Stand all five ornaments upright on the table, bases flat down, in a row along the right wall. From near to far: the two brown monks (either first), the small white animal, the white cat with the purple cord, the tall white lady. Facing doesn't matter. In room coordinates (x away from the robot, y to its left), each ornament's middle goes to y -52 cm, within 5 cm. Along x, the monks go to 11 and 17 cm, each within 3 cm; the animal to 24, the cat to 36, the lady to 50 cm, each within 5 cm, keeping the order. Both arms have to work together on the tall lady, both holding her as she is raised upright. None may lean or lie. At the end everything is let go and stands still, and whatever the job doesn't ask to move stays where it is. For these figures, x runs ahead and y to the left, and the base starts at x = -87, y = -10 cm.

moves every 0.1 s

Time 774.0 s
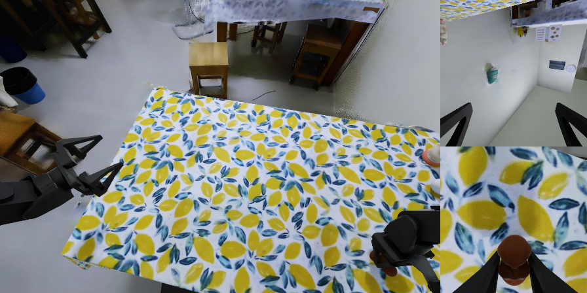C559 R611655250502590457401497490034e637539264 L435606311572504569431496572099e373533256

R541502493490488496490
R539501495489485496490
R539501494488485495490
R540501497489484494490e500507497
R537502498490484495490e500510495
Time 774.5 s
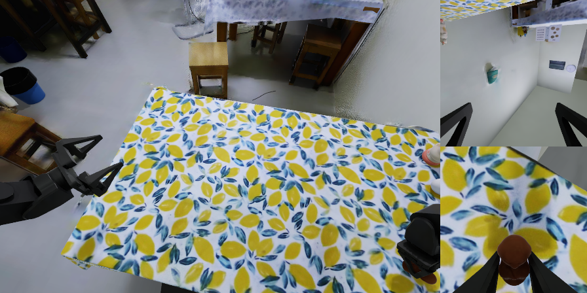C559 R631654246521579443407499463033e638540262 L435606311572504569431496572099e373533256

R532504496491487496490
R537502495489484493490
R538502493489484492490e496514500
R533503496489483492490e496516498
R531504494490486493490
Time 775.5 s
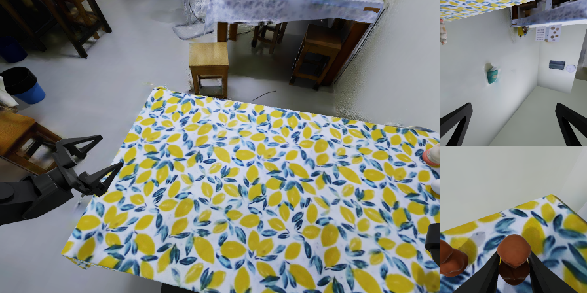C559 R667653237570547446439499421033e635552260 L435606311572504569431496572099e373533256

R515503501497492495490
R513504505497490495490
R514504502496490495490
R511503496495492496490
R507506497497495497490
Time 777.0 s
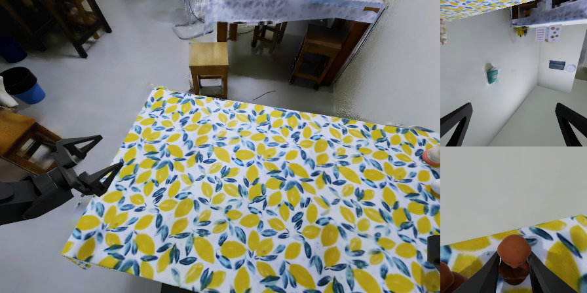C559 R678657237583535456453501412033e630562261 L435606311572504569431496572099e373533256

R495505502
R495505502
R495505502
R495505502
R495505501
R495505502500500501523
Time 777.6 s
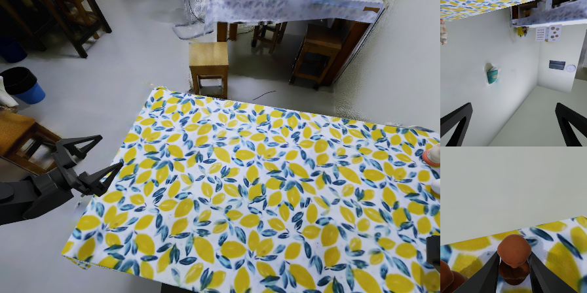C559 R678657237584534457454500411034e630563262 L435606311572504569431496572099e373533256

R495505502500500501523
R495505502500499501521
hold
R502499498
R502499498
R502499498
R496493501
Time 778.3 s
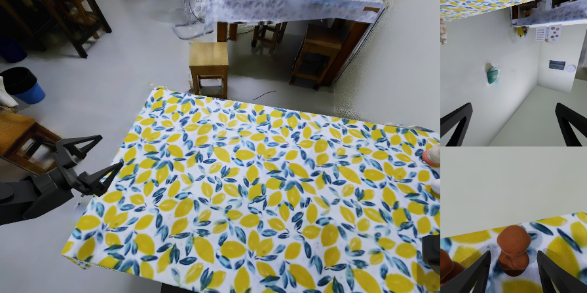C559 R677658238584534457455500411055e629563262 L435606311572504569431496572099e373533256

R490487505
R478482511
R475476515
R470470513501501503500
R466467511501501503500
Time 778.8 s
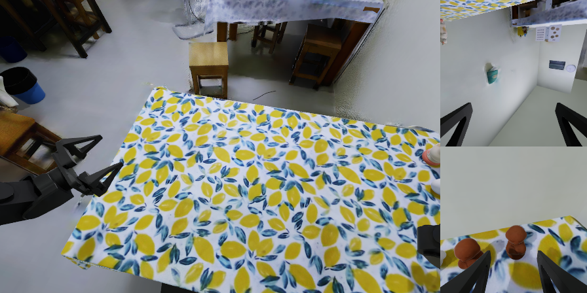C559 R667647243585532458455501411055e632553265 L435606311572504569431496572099e373533256

R464465509501501503500
R465464506501500504500
R477478502500500504500
R489492500501500503500
R497499499
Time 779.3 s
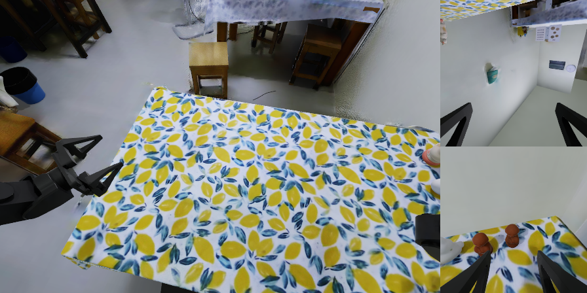C559 R658636247584534458455500411055e636542265 L435606311572504569431496572099e373533256

hold
hold
hold
hold
R500499498
hold
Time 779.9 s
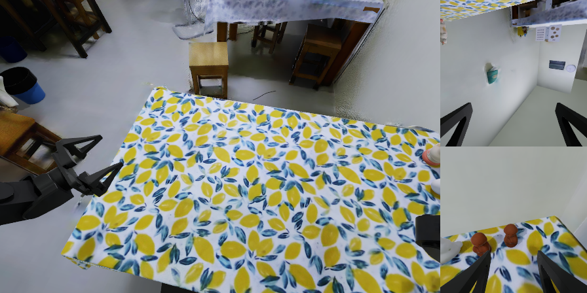C559 R657636246584535457455500411055e636542264 L435606311572504569431496572099e373533256

hold
hold
hold
hold
hold
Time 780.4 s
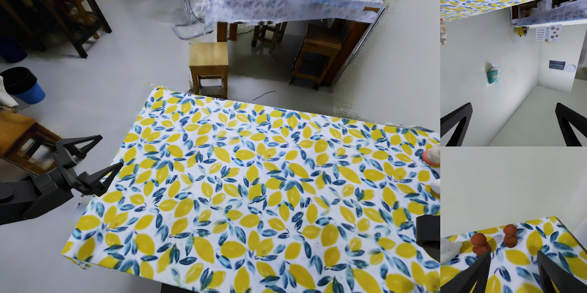C559 R657636246583535457454500411055e636542264 L435606311572504569431496572099e373533256

hold
hold
hold
hold
hold
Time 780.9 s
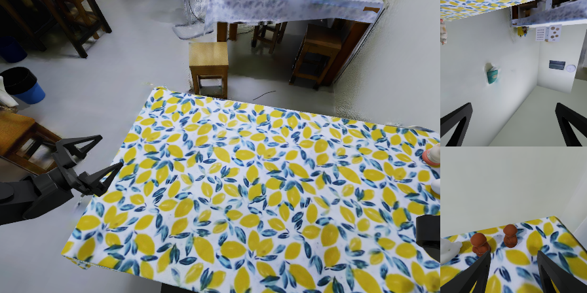C559 R657636246583535457454500411055e636542264 L435606311572504569431496572099e373533256

hold
hold
hold
hold
hold
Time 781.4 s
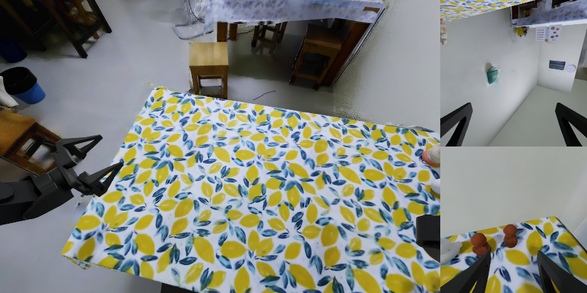C559 R657636246583535457454500411055e636542264 L435606311572504569431496572099e373533256

done
